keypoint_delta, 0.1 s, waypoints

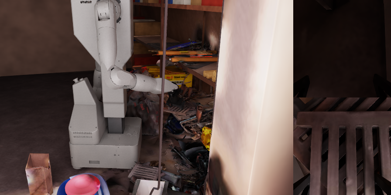R 219 743 1812, 25 86 44, 85 3 -53, 81. L -360 1060 2294, 48 88 -2, -5 0 -100, 89. Base. Head -18 71. Camera 1222, 0 34 94, 100 0 0

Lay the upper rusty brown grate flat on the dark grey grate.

R480473493534503476463501519 L501501498499499498499501498 B500500500 E500499
